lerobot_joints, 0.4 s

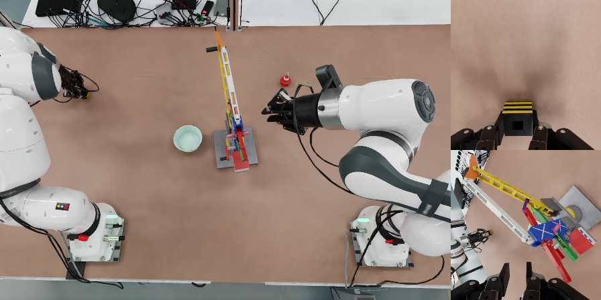R joints 45 -42 17 -153 27 156 78, 235 -86 429, 33 61 -72, -44 -57 -69, 26. L joints -5 41 28 -105 -42 127 -38, 580 702 18, -1 -26 -97, 100 -6 1, 35. Camera -124 9 1060, 38 3 -93, 2 -100 -3
{"right_j1.pos": 45.1, "right_j2.pos": -41.6, "right_j3.pos": 17.3, "right_j4.pos": -153.1, "right_j5.pos": 26.9, "right_j6.pos": 156.0, "right_j7.pos": 78.4, "right_grip.pos": 29, "left_j1.pos": -5.1, "left_j2.pos": 41.0, "left_j3.pos": 28.0, "left_j4.pos": -104.7, "left_j5.pos": -41.7, "left_j6.pos": 127.2, "left_j7.pos": -37.7, "left_grip.pos": 39}

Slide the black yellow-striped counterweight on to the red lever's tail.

{"right_j1.pos": 45.3, "right_j2.pos": -42.1, "right_j3.pos": 16.4, "right_j4.pos": -152.7, "right_j5.pos": 27.4, "right_j6.pos": 154.2, "right_j7.pos": 78.6, "right_grip.pos": 29, "left_j1.pos": -5.1, "left_j2.pos": 41.0, "left_j3.pos": 28.1, "left_j4.pos": -104.3, "left_j5.pos": -41.5, "left_j6.pos": 126.6, "left_j7.pos": -38.0, "left_grip.pos": 0}
